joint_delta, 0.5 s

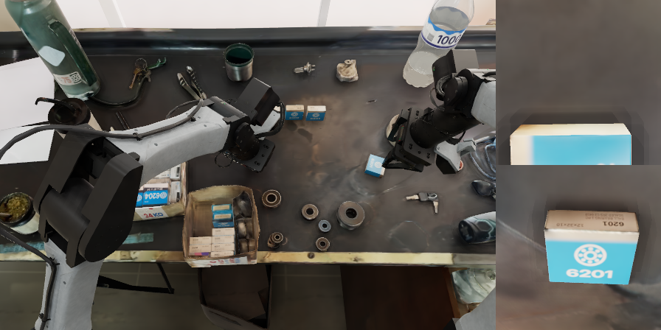R joints -2 108 80 -53 -19 108, 386 -270 77, 17 31 -94, -94 34 -6, 64. L joints -37 127 95 -37 -2 -6, 405 13 21, 30 -18 -94, -50 -87 0, 35. Camera -3 0 708, 49 3 -87, 2 -100 -3

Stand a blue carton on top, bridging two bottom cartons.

R499524507490494507501 L500500500500500500495
